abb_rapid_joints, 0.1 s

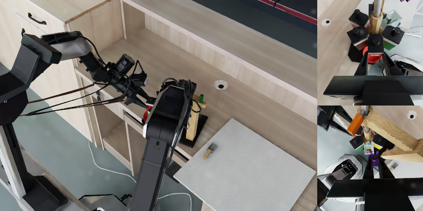R joints 23 123 -71 -7 13 -24, 441 -107 195, 44 48 -76, 76 -65 3, 12. L joints -25 142 -79 -23 -30 31, 457 30 130, 32 -73 -60, -92 -40 0, 34. Camera -151 -547 1073, 50 43 -75, 65 -76 0
T_ROB_R: MoveAbsJ [22.8,123.0,-70.9,-6.7,12.7,-24.4], vmax, fine, tool0;
T_ROB_R: g_MoveTo 12.0;
T_ROB_L: MoveAbsJ [-24.6,141.7,-79.5,-22.6,-30.1,31.4], vmax, fine, tool0;
T_ROB_L: g_MoveTo 33.7;

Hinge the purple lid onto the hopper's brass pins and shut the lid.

T_ROB_R: MoveAbsJ [23.7,125.5,-74.8,-4.6,12.9,-24.9], vmax, fine, tool0;
T_ROB_R: g_MoveTo 0.0;
T_ROB_L: g_MoveTo 0.0;
